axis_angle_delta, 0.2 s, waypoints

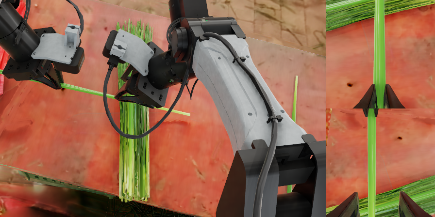R 356 60 167, 1 64 -77, 100 -1 1, 41. L 349 190 146, -1 -45 -89, -100 0 1, 11. Camera 4 -9 718, 51 -2 -86, 19 -97 13

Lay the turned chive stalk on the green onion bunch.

right position: -0.7 0.5 -2.0; rotation: -0.64 0.76 -0.10 1.4; gripper: 4.2
left position: 0.0 0.0 0.0; rotation: -0.28 0.11 0.95 0.7; gripper: 0.7
